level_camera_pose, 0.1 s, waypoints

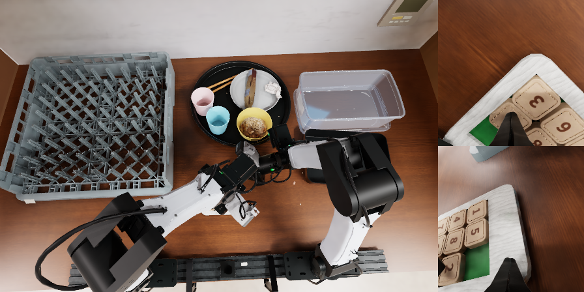R 46 772 207, -87 48 -14, 10 45 89, 0. L 25 764 131, 15 99 4, -70 13 -70, 0. Camera 794, -1 93 37, 100 1 0
R512693302413548486510545589000 L506691283515599504430513430000

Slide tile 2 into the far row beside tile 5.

R513696302417555488515543589000 L505694282514599504430513430000
